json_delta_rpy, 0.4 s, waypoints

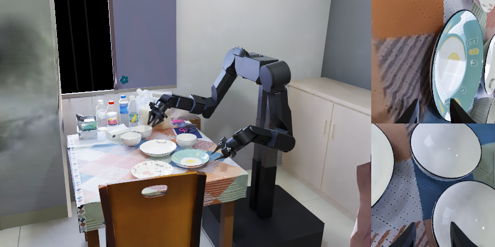R 530 -221 101, 65 23 -73, 50 -85 17, 33. L 326 231 66, 67 -39 -63, 42 -50 75, 29. Camera 974 1634 796, -31 -89 -34, -94 33 0

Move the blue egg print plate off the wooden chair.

{"left": {"position": {"x": 31.1, "y": -18.9, "z": -34.3}, "rotation": {"roll": -0.2, "pitch": 0.3, "yaw": -0.2}, "grip": 0.30}}
